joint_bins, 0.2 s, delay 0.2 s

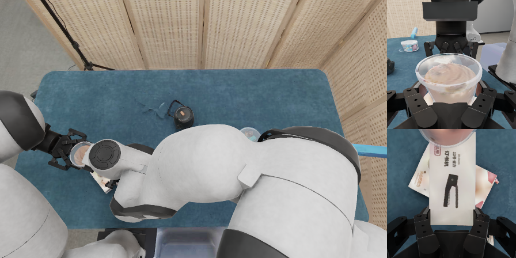R joints 31 25 28 -129 -25 162 -38, 272 270 79, 6 21 -98, 95 -30 -1, 55. L joints 14 35 32 -118 -37 69 132, 306 380 138, -28 -92 -25, -96 29 0, 71. Camera 140 -3 854, 37 2 -93, 5 -100 0

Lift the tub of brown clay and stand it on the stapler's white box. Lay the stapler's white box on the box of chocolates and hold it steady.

129 129 127 128 127 128 129 46 128 128 128 128 128 128 128 95
